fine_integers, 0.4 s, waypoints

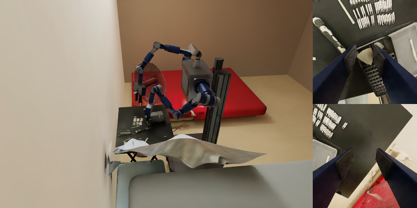R 494 -215 108, 14 13 -98, 55 -84 -4, 46. L 413 38 73, 15 -3 -99, -33 -94 -2, 33. Camera 490 1561 1277, -8 -82 -56, -99 10 0
49368,-21506,10755,-29162,-8611,-2601,4629,41251,3799,7302,30827,-5294,2407,3281

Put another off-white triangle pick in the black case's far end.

49361,-21502,10760,-29164,-8602,-2601,4601,41347,3882,6729,30823,-5289,2416,2270
